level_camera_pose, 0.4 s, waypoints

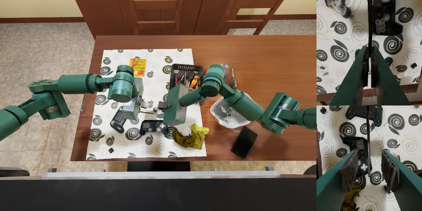R 11 651 250, -48 87 8, 17 0 99, 33. L -98 663 267, 0 100 0, -16 0 -99, 4. Base. Head 0 66. Camera 800, 0 92 40, 100 0 0
R503663312452587508517500599033 L475666317500600500484500401004 B500500500 E500500

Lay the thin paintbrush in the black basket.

R499668313452587508518500598033 L475666317500600500484500401000
